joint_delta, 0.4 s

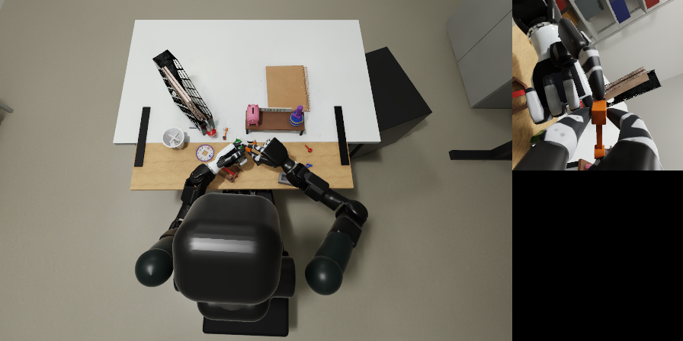R joints -41 -36 55 -8 -24 3 -16, 429 2 205, 33 92 -21, 52 1 86, 13, tips 6 57 209, 13 87 202, -3 55 138, -25 64 135, -47 75 136. L joints -22 7 -9 -3 -32 26 -19, 431 10 207, 14 -69 71, 83 -30 -46, 11, tips 9 61 194, 17 126 184, 25 88 133, 47 96 126, 69 107 120. Camera 31 -35 1120, 32 0 -95, 4 -100 1

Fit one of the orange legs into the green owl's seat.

R500500500498500503501487t500500500 L500500500500500500500534t499496499i500503501
